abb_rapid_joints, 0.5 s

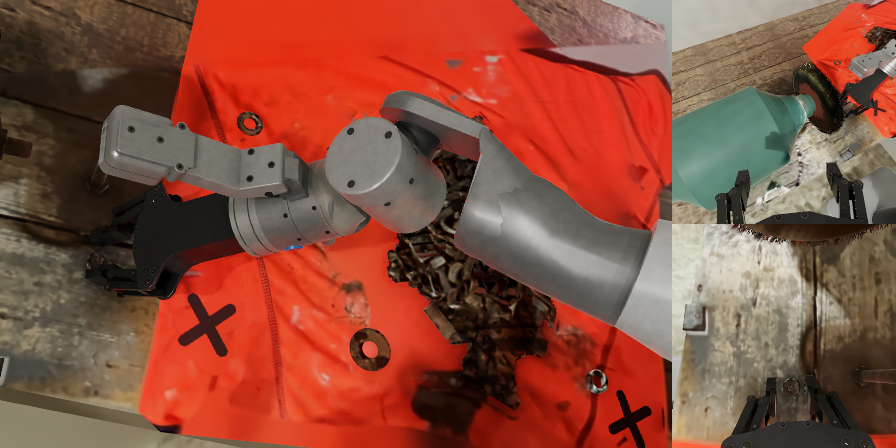R joints 90 6 -113 -74 71 23 29, 395 179 23, -7 62 -78, 99 11 1, 27. L joints 72 45 -110 -123 -59 59 -64, 256 433 298, 75 -32 -58, -38 -92 2, 72. Camera 76 237 727, 48 -30 -83, 9 -92 38
T_ROB_R: MoveAbsJ [90.2,6.3,-113.4,-74.3,71.3,23.4,29.0], vmax, fine, tool0;
T_ROB_R: g_MoveTo 27.0;
T_ROB_L: MoveAbsJ [72.4,45.4,-109.6,-122.8,-59.1,59.3,-64.0], vmax, fine, tool0;
T_ROB_L: g_MoveTo 72.4;

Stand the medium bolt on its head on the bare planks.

T_ROB_R: MoveAbsJ [92.6,11.6,-111.7,-79.9,75.5,28.1,24.6], vmax, fine, tool0;
T_ROB_R: g_MoveTo 22.5;
